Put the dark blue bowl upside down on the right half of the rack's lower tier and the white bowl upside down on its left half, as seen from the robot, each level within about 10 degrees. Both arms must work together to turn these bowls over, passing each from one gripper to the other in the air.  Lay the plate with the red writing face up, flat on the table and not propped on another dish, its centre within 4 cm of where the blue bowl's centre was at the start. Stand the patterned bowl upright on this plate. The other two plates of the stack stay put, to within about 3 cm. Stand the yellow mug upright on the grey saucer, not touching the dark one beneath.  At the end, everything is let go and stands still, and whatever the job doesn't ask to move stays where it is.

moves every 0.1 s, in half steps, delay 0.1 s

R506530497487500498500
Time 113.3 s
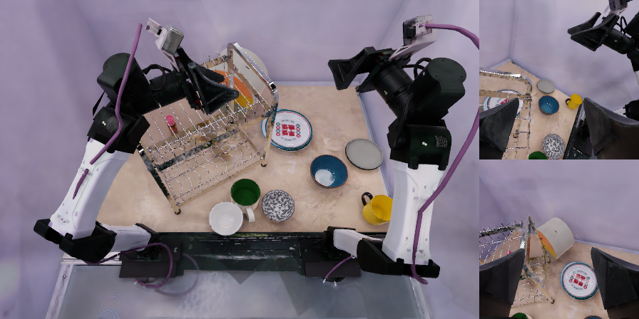C561 R561601376463492593592514538089 L494605359590491543537466414088

R513560494477502498500
R513566494475502496500
R518580489471502495500
R519578482471502495500
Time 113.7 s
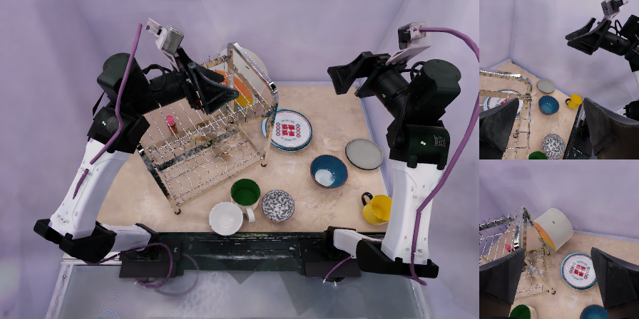C561 R563609376465504594592518534089 L494605359590491543537466414088

R523578478471502495500
R524584475470502493500
R524586475468502493500
R524586475468502493500
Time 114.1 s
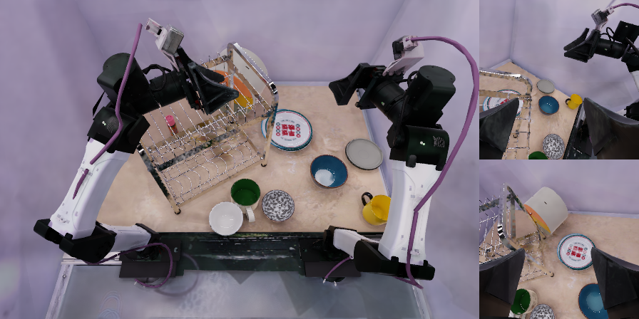C561 R568622375469519593594522527089 L494605359590491543537466414088

R524586477469502495495
R526588477469502495495
R526588475469502495500
R526586475469500495495
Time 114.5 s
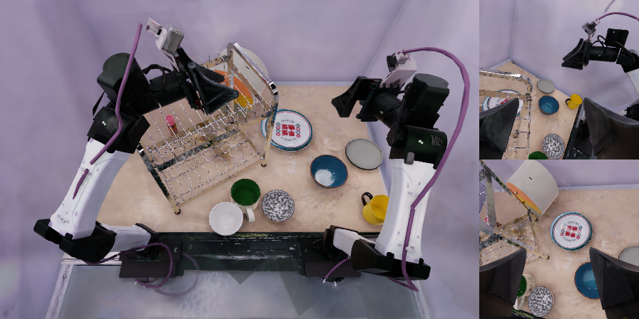C561 R573636373474536589595525518084 L494605359590491543537466414088

R526584473471500495495
R526582475471500495500
R526586477469500495495
R528586477469500495495
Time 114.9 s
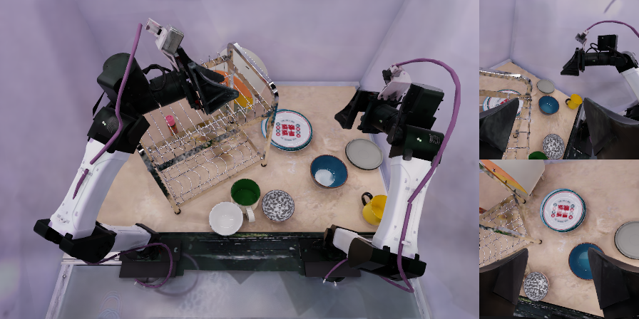C561 R578649369477550583596525511079 L494605359590491543537466414088

R531586480467500498500
R535592480465502498495
R537592479465502498495
R537590477467502496500
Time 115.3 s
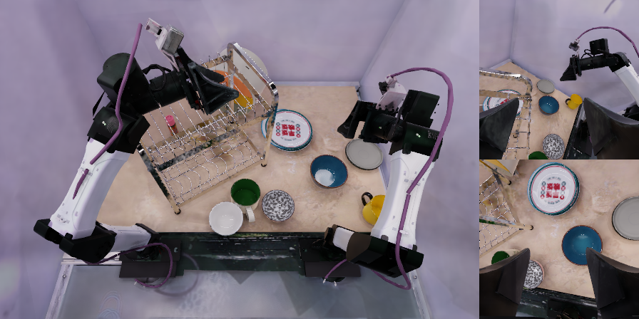C561 R583662367479564574596526504072 L494605359590491543537466414088

R539588477467502496495
R541588477467502496495
R541588477467502496500
R542590474465502496495
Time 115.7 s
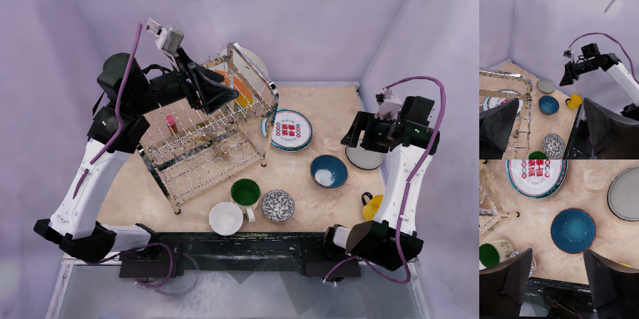C561 R589675364482575563597526497067 L494605359590491543537466414088

R542590474467502496495
R542588474467502498500
R542590474467502498500
R541590479469502497500
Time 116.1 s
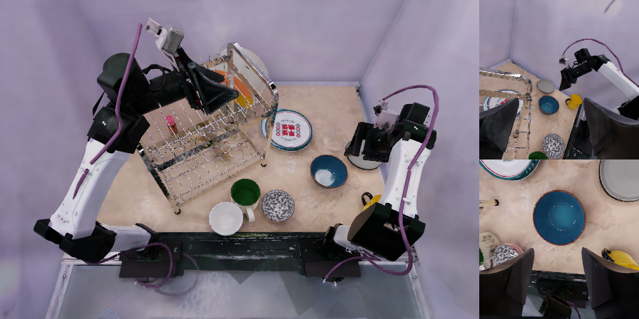C561 R595689361484585550597524490063 L494605359590491543537466414088

R539588481471502497500
R530560487481500497500
R527552493486500498500
R522546498489500498500
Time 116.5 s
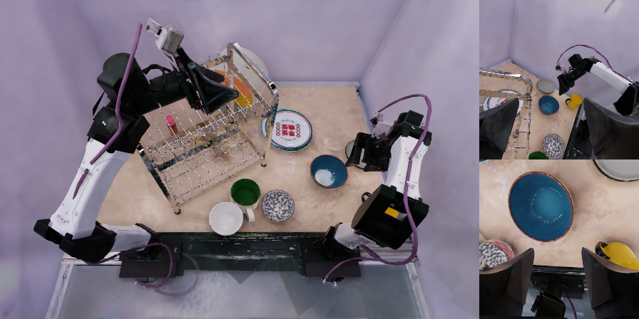C561 R600700358484591537596523485063 L494605359590491543537466414088

R518550497490500500500
R513552496488502500500
R512538498492502501500
R508528501
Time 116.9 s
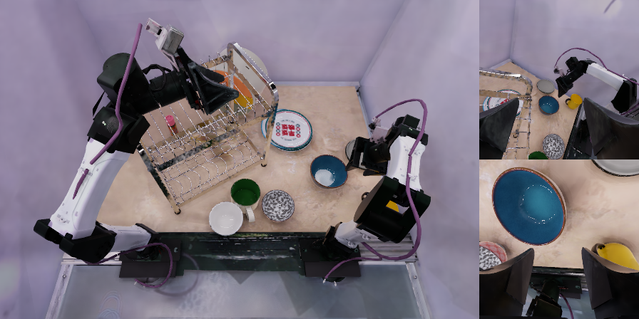C561 R601707357484593532596522483063 L494605359590491543537466414088

R504524499496500501500
R501524496
R499524496494500503500
R499524496492500503500
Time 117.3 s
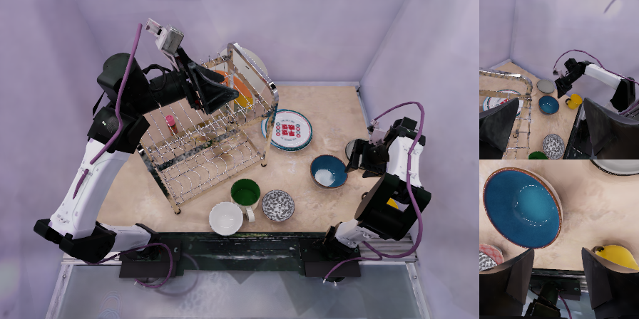C561 R602710357484594530596522482063 L494605359590491543537466414088

R497522496492500503500
R497518496494500503500
R497512494
R497506496
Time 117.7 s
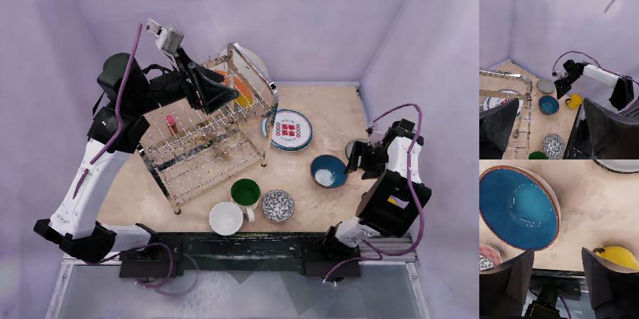C561 R602713357483594528596522482063 L494605359590491543537466414088

R497504496
R496504499
R497504496
R497504496
R498504498
hold
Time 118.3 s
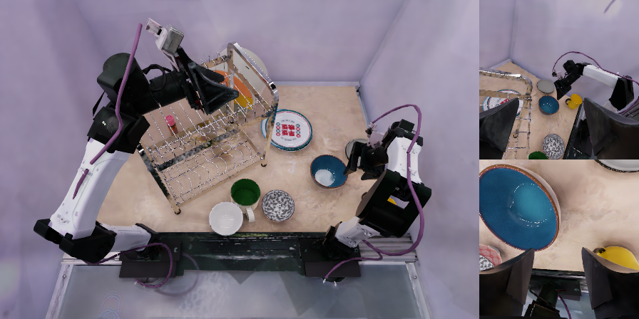C561 R602713357483595528596523482063 L494605359590491543537466414088

hold
hold
hold
R502514512504500499500
R504530526508500497500
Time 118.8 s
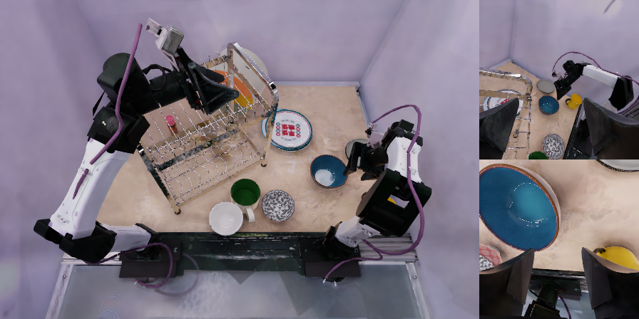C561 R602714357483595527596523482063 L494605359590491543537466414088

R503546528508500497500
R499552531508502497500
R495550531506502499500
R493548532506502499500
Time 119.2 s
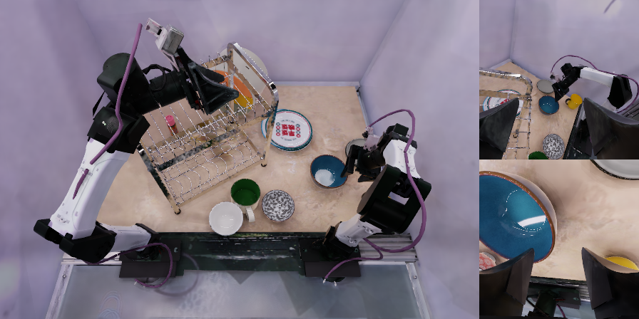C561 R601722358483594528596523482063 L494605359590491543537466414088

R490544524502500500500
R486542513498500500500
R489526508
R495512507
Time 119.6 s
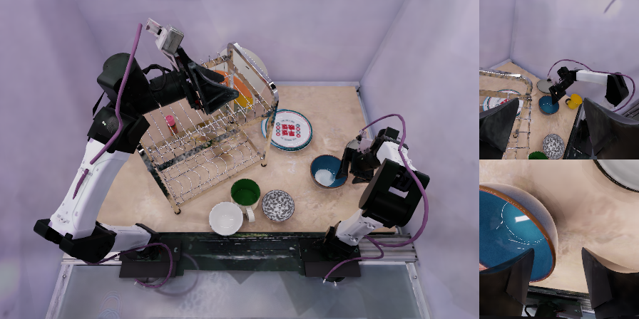C561 R599729359481595526595524482063 L494605359590491543537466414088

R501502508
R501498508
R501498506502500498477
R501498504502500500477
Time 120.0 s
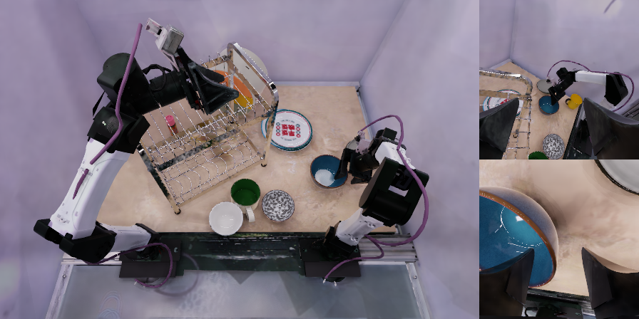C561 R599729360482595527595523482057 L494605359590491543537466414088

R500498502502500500483
hold
hold
hold
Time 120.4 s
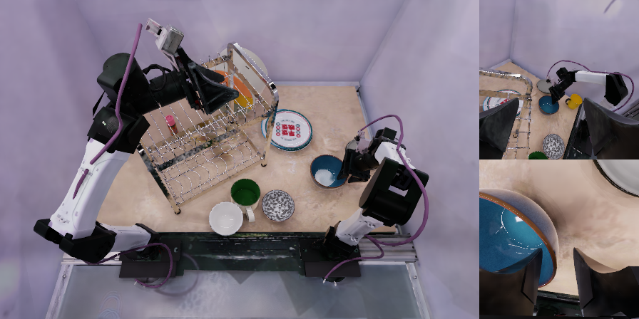C561 R599729361482595527596523482041 L494605359590491543537466414088

hold
R500498500500500500460
R500498500500500500460
R500498500500500500473
R498498500500500502495
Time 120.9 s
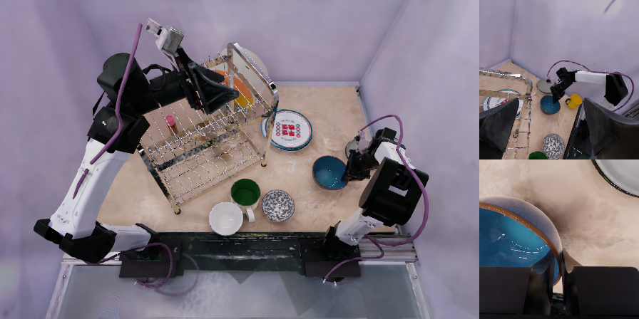C561 R600730361483595527596523482006 L494605359590491543537466414088

R498498500500500502495
R498498500500500502495
R498476500
R498454500
R498426500
R501398506
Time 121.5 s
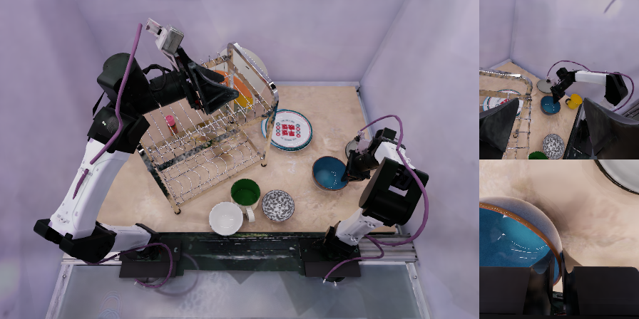C561 R599729359481595524595523481006 L494605359590491543537466414088

R502406514508500499495
R502428512510500498495
R496456503506500499495
R496472501
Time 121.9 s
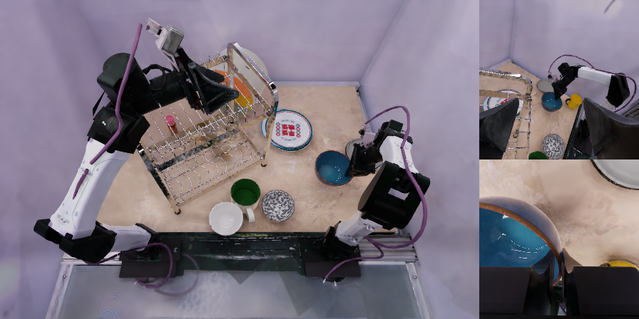C561 R600720360483595525596523481006 L494605359590491543537466414088

R499474504
R500474510506500499495
R500474512508500499495
R502476514508500499495
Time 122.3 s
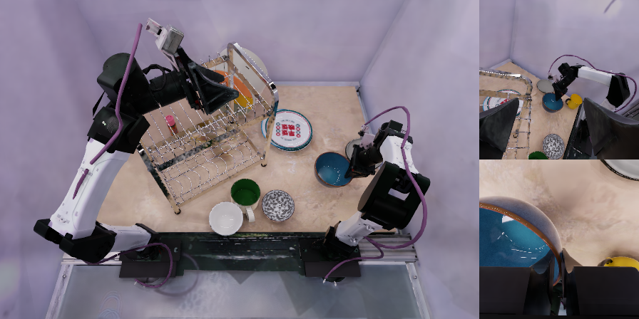C561 R599719359482595524595523481006 L494605359590491543537466414088

R500482510506500499495
R497492507
R496500503
R496504501
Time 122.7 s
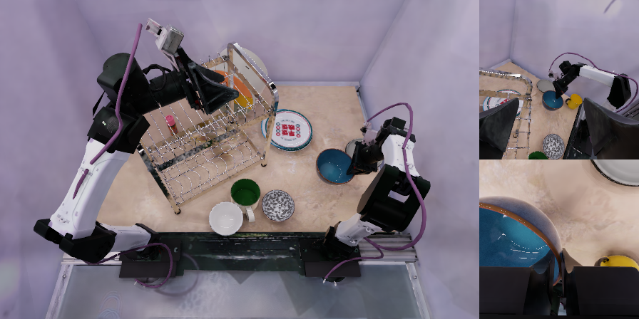C561 R600716360484595527596522482006 L494605359590491543537466414088

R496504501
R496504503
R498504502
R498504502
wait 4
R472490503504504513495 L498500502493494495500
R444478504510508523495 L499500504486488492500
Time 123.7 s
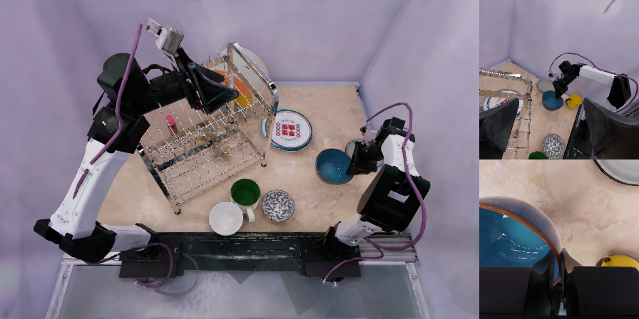C561 R599716361483595527596523481006 L494605359590491543537465414088

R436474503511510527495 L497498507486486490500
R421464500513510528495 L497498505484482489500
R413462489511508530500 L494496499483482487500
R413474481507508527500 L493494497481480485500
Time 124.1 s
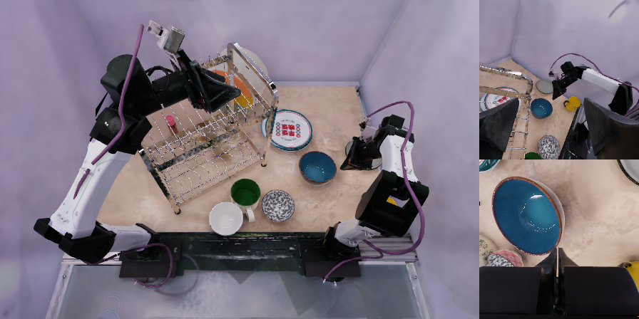C561 R589709364472588538591537481000 L495606360587492548541458419088

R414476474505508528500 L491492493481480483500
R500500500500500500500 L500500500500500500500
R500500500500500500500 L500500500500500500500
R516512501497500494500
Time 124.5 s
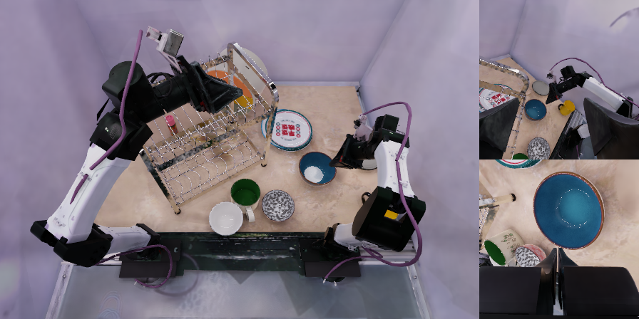C561 R581704364464583543587547482000 L495606359585492551542452423088

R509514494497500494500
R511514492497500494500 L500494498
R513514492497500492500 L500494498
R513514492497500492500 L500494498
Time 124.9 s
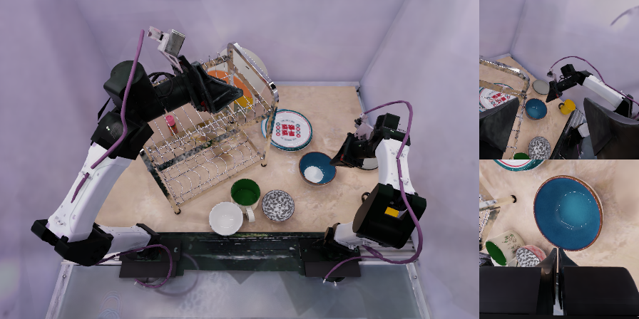C561 R581704364463582543586548483000 L495607359585492551542452423088

R513514492497500492500 L498494498
R513514492497500492500 L498494498
R526524485491498483500 L498494498
R539534477485498472500 L500494498
R548540473480496467527 L500494498
R550542471476496468527 L500494498
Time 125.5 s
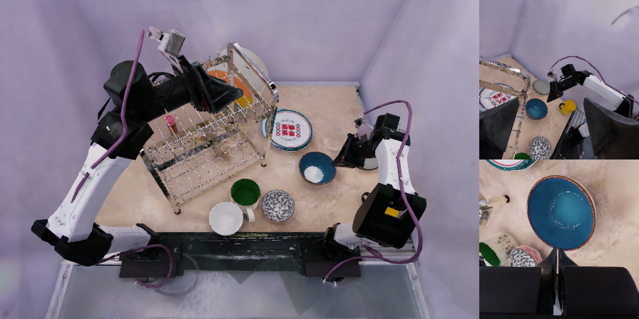C561 R584705363470586541590540483003 L495607359585492551542453423088

R542538472477496474524 L500494498
R539536477480496477530 L500494498
R534530484482496481528 L500496498
R530526487485496482520
